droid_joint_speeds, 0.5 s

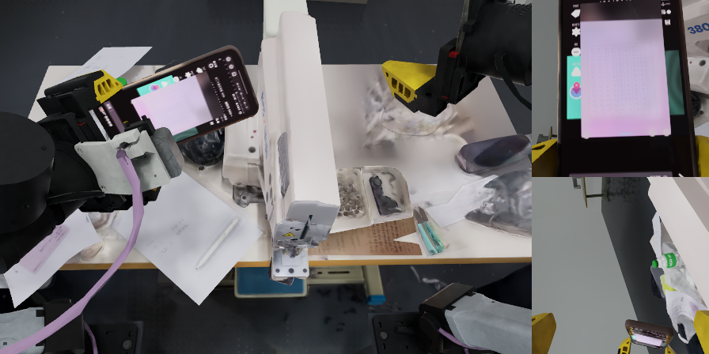R joints 27 64 102 -58 -12 89, 232 -149 474, 72 61 -32, -29 -16 -94, 94. L joints -74 51 75 -53 -46 41, 176 134 384, 86 -38 -33, -46 -30 -84, 83. Camera -90 0 706, 52 -3 -85, -4 -100 2

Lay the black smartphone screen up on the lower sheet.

[-0.46, -0.06, 0.00, -0.15, -0.42, -0.22, 0.00, 0.23, -0.13, -0.34, -0.05, 0.31, -0.39, 0.28]
